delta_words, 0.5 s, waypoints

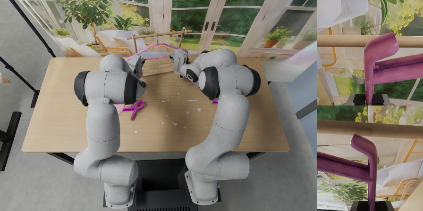R 84 954 837, -69 -3 72, -1 100 4, 6. L -96 954 799, 52 -2 85, 1 -100 -3, 6. Camera 1154, 0 89 46, 100 0 0

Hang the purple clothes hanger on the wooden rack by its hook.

R left 2 down 22 away 18 tipnear 1 close 6 L left 2 down 22 away 20 tipnear 1 close 6
